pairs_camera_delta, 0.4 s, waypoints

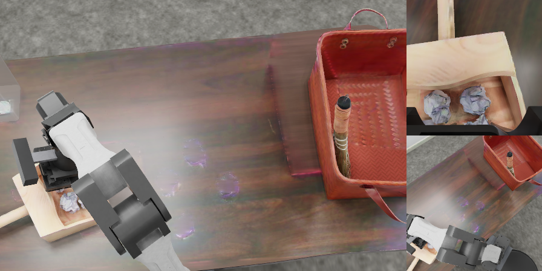R -280 89 1077, -41 53 74, -40 -84 37, 49. Camera 1050, 0 -39 -92

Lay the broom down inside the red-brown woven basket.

position x=+40 y=-56 z=-44 rotation rx=+5.8 ry=+3.1 rz=+7.9 grip=+25
